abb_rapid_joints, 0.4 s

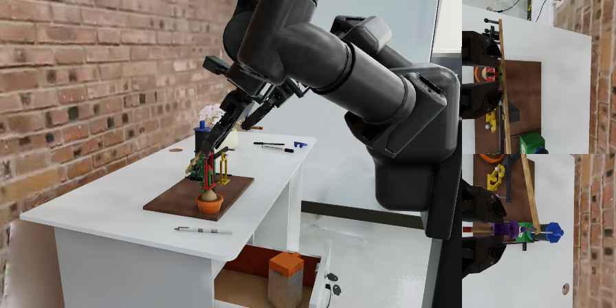R joints 30 -123 -51 -150 -156 -6 -69, 410 -138 199, 72 1 -70, 1 -100 -1, 18. L joints 48 132 68 -133 166 3 74, 433 102 182, 55 0 -83, 1 -100 0, 22. Camera 55 958 423, 34 -90 -27, -94 -35 0
T_ROB_R: MoveAbsJ [30.0,-122.8,-50.5,-150.2,-156.0,-5.9,-69.3], vmax, fine, tool0;
T_ROB_R: g_MoveTo 17.9;
T_ROB_L: MoveAbsJ [48.0,132.3,67.9,-132.9,166.2,2.7,74.1], vmax, fine, tool0;
T_ROB_L: g_MoveTo 21.9;

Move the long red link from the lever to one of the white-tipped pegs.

T_ROB_R: g_MoveTo 0.0;
T_ROB_L: MoveAbsJ [47.6,132.0,68.1,-133.8,166.6,2.2,74.5], vmax, fine, tool0;
T_ROB_L: g_MoveTo 0.0;
